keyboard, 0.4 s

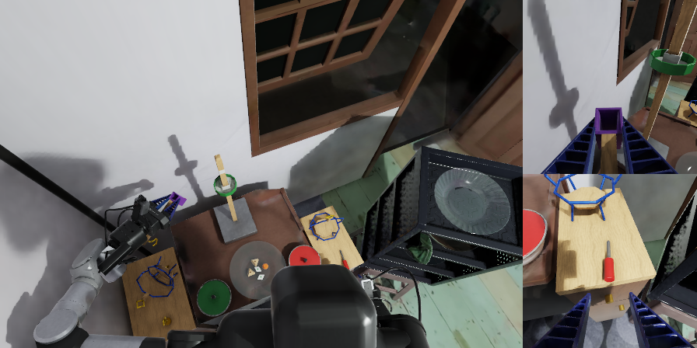R 346 1285 195, -18 58 79, 98 0 22, 46. L -308 970 410, 57 21 80, 82 -3 -58, 29. Camera 1342, -1 89 46, 100 1 0

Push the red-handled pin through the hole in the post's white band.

R> a5 f18 w23 x1 L> x29
